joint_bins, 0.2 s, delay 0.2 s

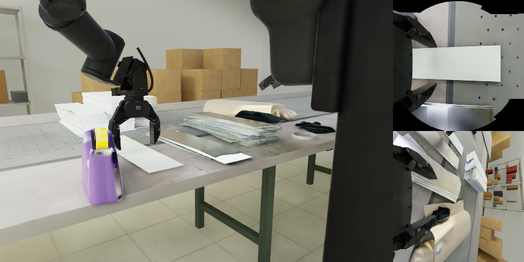R joints 26 -11 -30 -156 -3 70 42, 375 -320 165, 79 24 -57, 29 -96 0, 108. L joints -77 52 -100 -95 147 40 62, 389 223 1, -1 0 -100, 1 -100 0, 108. Camera -399 581 254, 78 -58 -22, -59 -80 0

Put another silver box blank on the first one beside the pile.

128 128 128 128 128 128 128 255 130 115 130 112 137 100 145 255
